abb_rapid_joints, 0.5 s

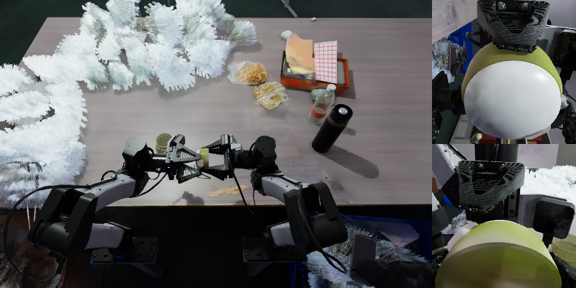R joints 16 77 24 57 -75 5, 220 -18 218, 0 100 1, 100 0 -2, 70. L joints -19 76 25 49 73 -90, 204 3 212, -6 -100 -1, 4 -1 100, 93. Camera -171 -45 912, 54 -1 -84, -1 -100 1
T_ROB_R: MoveAbsJ [15.6,77.0,24.0,57.2,-75.1,5.4], vmax, fine, tool0;
T_ROB_R: g_MoveTo 69.7;
T_ROB_L: MoveAbsJ [-19.5,76.1,24.7,48.6,73.5,-89.7], vmax, fine, tool0;
T_ROB_L: g_MoveTo 93.1;

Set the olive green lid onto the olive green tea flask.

T_ROB_R: g_MoveTo 29.1;
T_ROB_L: MoveAbsJ [-21.3,77.4,26.1,49.8,68.0,-89.3], vmax, fine, tool0;
T_ROB_L: g_MoveTo 93.6;
